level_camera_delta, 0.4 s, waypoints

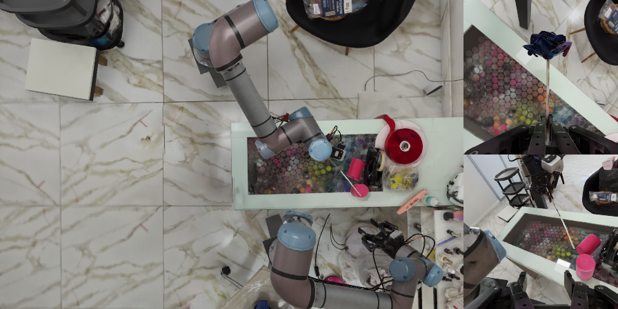R 455 1723 -294, -53 74 41, 81 30 50, 59. L 283 1804 16, 13 99 6, 75 -14 65, 5. Camera 1981, -4 100 -1, 100 4 0

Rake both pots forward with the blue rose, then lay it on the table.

R491519508501517517499 L528499499503521497495
